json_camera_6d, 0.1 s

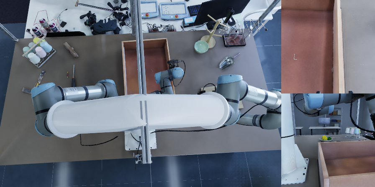R 415 45 1477, -97 0 26, 8 -95 30, 50. L 251 -173 1569, -1 -11 99, 99 -11 0, 49. Camera 1633, 0 -31 -95
{"right": {"position": [0.415, 0.045, 1.477], "rotation": [-0.248, -0.313, -0.917, 0.081, -0.950, 0.303], "gripper": 0.050}, "left": {"position": [0.251, -0.173, 1.569], "rotation": [-0.107, -0.988, -0.114, 0.994, -0.107, -0.004], "gripper": 0.049}}

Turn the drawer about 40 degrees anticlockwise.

{"right": {"position": [0.415, 0.045, 1.477], "rotation": [-0.248, -0.313, -0.917, 0.081, -0.950, 0.303], "gripper": 0.050}, "left": {"position": [0.176, -0.258, 1.528], "rotation": [-0.141, -0.989, -0.037, 0.987, -0.138, -0.089], "gripper": 0.048}}
